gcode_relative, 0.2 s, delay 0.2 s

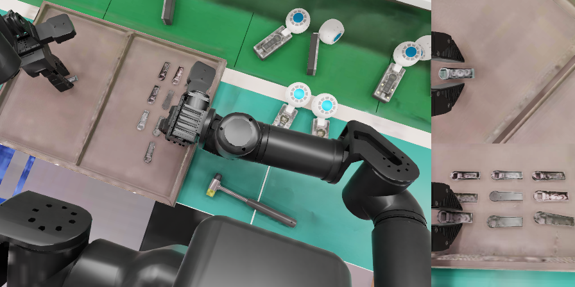R 280 224 29, 0 34 -94, -2 -94 -34, 18. L 327 546 22, 0 0 -100, -76 -65 0, 31. Camera 143 52 862, 16 6 -98, 31 -95 -1

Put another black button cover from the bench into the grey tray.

T1 G91 G1 X0.6 Y0.5 Z-0.2 A0.0 B-0.1 C0.1 S33.2
T2 G91 G1 X-0.1 Y0.6 Z0.1 A0.1 B-0.2 C0.1 S8.8
